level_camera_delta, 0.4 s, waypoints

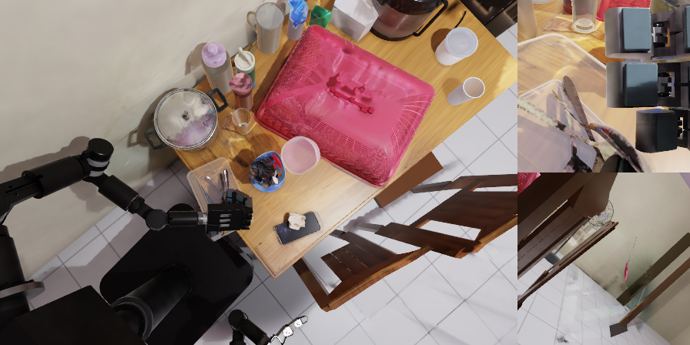R 182 1101 -403, 65 35 67, -71 -1 70, 114, tips -112 -40 144, -162 -174 130, -136 -195 131, -110 -215 123. L -107 1217 23, -19 76 61, 85 -18 49, 0, tips -112 75 122, -93 90 105, -56 89 99, -33 107 98. Camera 1286, 0 99 12, 100 0 0

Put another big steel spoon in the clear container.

R500500500500500500500i501501501m500500500r500501500 L502507495499503500500t500500500i500500501m500500499r500500500
